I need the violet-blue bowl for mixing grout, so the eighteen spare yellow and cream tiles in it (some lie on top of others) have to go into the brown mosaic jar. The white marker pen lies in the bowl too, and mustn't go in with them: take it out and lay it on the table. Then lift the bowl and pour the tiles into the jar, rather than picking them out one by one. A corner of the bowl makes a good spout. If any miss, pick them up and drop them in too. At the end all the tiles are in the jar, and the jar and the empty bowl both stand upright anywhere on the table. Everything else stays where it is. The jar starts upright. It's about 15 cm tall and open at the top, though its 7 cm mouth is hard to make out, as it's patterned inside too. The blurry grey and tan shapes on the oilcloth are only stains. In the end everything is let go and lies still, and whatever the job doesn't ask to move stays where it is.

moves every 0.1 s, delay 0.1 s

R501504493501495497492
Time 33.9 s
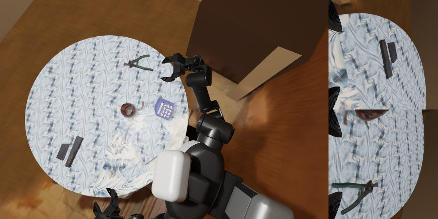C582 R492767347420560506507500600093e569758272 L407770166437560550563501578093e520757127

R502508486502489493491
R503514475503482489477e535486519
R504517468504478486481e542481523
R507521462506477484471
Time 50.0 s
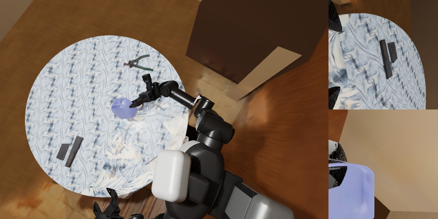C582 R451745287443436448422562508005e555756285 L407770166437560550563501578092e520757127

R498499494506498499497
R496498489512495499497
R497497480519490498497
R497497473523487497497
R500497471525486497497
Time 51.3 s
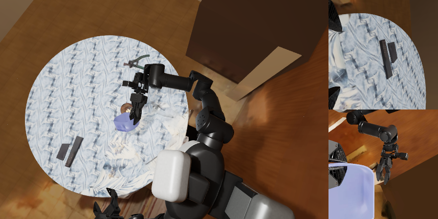C582 R460748261485518403414545522005e555737312 L407770166437560550563501578092e520757127

R545510507527495508497
R550518517527499508497e559462521
R553523519526499508497e565456515
R553530520524499506497
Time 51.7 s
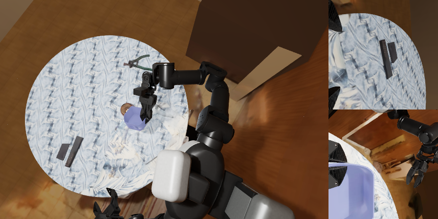C582 R478754266484552416408523532005e572725318 L407770166437560550563501578092e520757127

R551535519522500505497
R548541518520500504497
R546544518519500504497
R542546516517501504497
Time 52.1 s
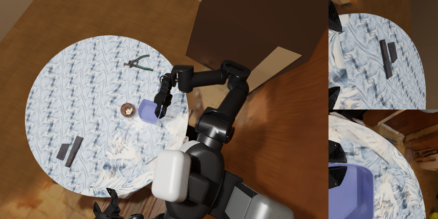C582 R496770275478574436407503536005e595715312 L407770166437560550563501578092e520757127

R538549514515501504497
R532552512513501503497
R529555511511501502497
R523556507507500501497e512504482
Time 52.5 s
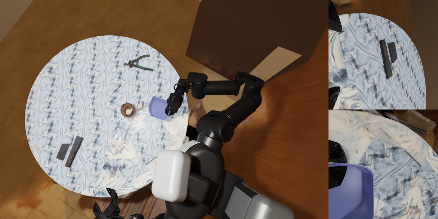C582 R508790281472584454407489535005e608716300 L407770166437560550563501578092e520757127

R518555504504500500497e503509490
R509544502
R505534500
R502524500
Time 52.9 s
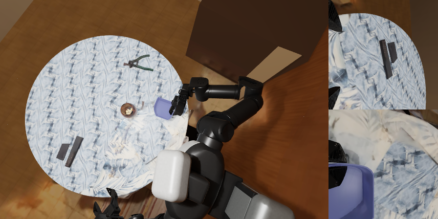C582 R513808282472586457407487535005e609718297 L407770166437560550563501578092e520757127

R502519500
R500510500500500500525
R500504500500500500525
R500501500500500500520
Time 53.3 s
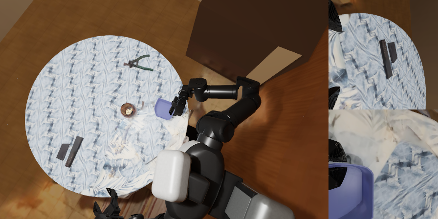C582 R513813282472586457407487535020e608720298 L407770166437560550563501578092e520757127

R501501500500500499508
hold
hold
hold
